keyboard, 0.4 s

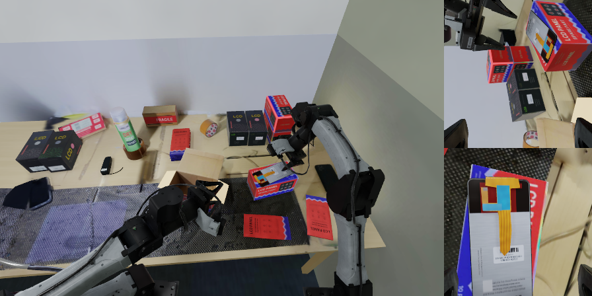R 215 621 519, -43 90 3, -41 -22 89, 85. L -20 557 328, 71 31 63, -17 95 -28, 74. Camera 810, -1 73 68, 100 1 0

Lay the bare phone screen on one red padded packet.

R> a10 f43 s3 k6 q1 l1
